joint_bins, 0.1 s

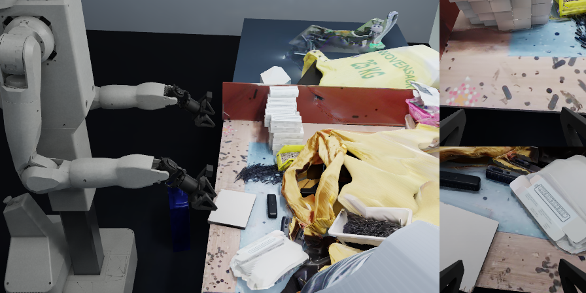R joints 6 -8 -1 98 0 -40 1, 598 -291 155, 79 -8 -61, 1 -99 14, 89. L joints -6 8 1 -98 0 40 1, 592 289 147, 79 6 -61, -2 -99 -12, 89. Torso joints -170. Base. Camera 606 -1634 1311, 1 83 -56, 100 -1 0

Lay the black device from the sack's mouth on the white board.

128 128 128 128 128 128 128 252 128 128 128 128 128 128 128 253 128 132 128 129
